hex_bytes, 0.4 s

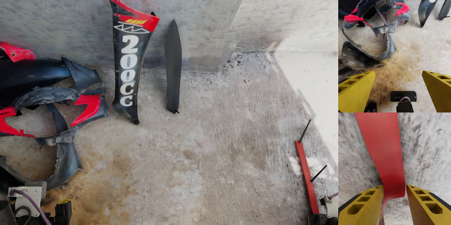R 621 997 -175, 1 100 -2, 100 -1 -8, 44. L -295 716 -74, 1 89 46, 100 -1 -1, 94. Camera 1026, 5 97 24, 100 -5 0

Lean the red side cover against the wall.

8028067F87F08107FFFFF800800800800800800000
